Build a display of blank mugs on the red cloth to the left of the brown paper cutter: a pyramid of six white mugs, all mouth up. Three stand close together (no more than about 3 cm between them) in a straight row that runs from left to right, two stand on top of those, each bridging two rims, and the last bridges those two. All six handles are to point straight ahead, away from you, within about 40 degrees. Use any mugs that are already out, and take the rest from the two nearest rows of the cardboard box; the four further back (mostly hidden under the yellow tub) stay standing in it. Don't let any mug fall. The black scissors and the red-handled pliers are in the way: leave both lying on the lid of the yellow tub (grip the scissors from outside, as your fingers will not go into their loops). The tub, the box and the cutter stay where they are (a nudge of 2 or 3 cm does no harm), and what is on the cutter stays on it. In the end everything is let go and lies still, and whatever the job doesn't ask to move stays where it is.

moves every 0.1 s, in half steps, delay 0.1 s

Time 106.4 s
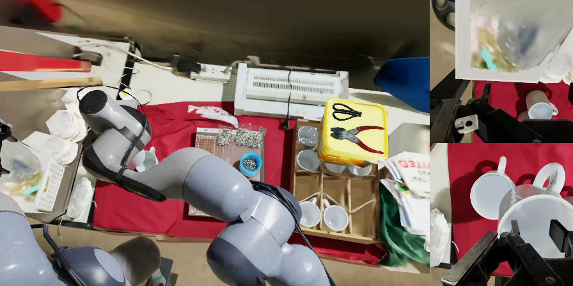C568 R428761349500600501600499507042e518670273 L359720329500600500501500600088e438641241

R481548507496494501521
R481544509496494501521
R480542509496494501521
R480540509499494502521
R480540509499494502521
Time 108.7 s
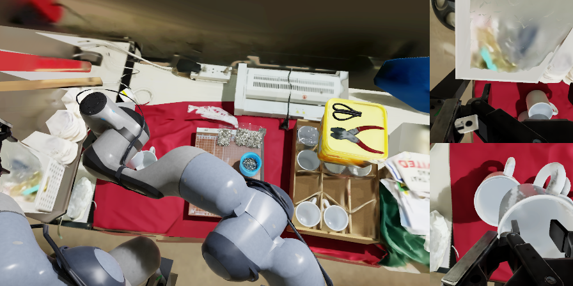C568 R425768350500600500600500509042e516675276 L359720329500600500501500600088e438641241

R504498499500500500521
R504498499500500500521
R504498499500500500472
R504498499500500500472
R502498501500502500472
hold
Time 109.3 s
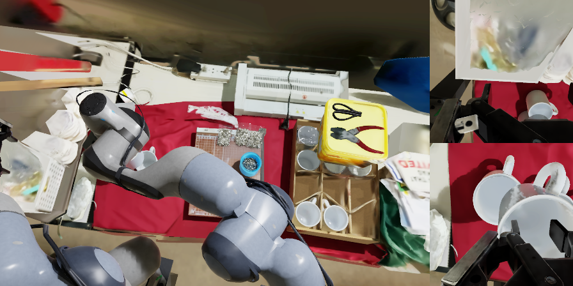C568 R426767350501600500600500510038e516674275 L359720329500600500501500600088e438641241

R501500504500502500481
R500506502
R500510500
R500500500500500500500
R500500500
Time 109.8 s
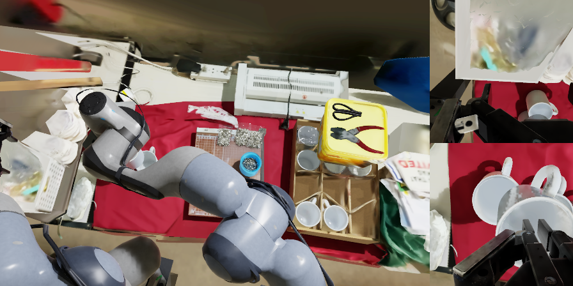C568 R426766350501600500600499509015e516673275 L359720329500600500501500600088e438641241

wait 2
R498476500
R498452500
R504428499500502502500
R507410496499506502500
R532426486499520502500
R552448477497534503500
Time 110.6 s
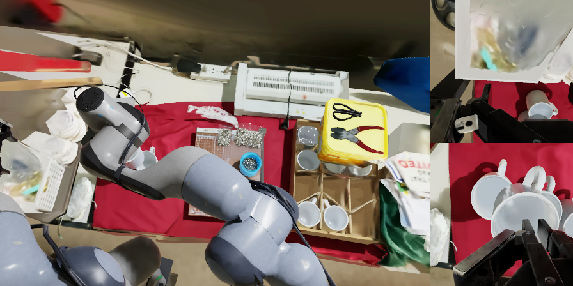C568 R428758350502600502600498508015e518670273 L359720329500600500501500600088e438641241

R570476467495546505500
R585496459495550503500
R591504458497552505500
R590504456499552504500
R588504456501552506500
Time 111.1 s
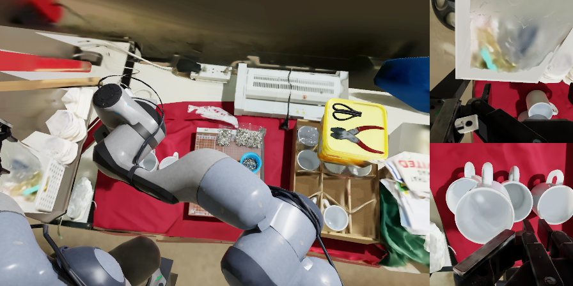C568 R442753347503600499598497482015e526660267 L359720329500600500501500600088e438641241

R586502457503554505500
R585502459503554505500
R583502460503554505500
R581504462504552507500
R580504463504552507500
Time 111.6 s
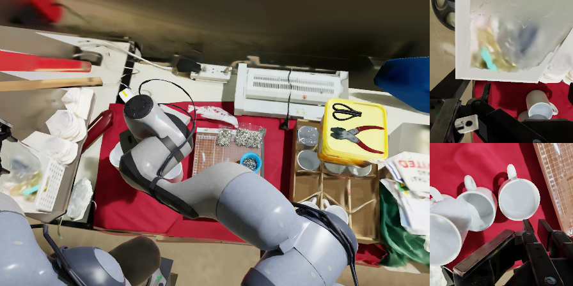C568 R460755340503600499588497452015e534650256 L359720329500600500501500600088e438641241

R580502465504552507500
R578500465504552507500
R577500467504552507500
R575498468504552507500
R573498468504552507500
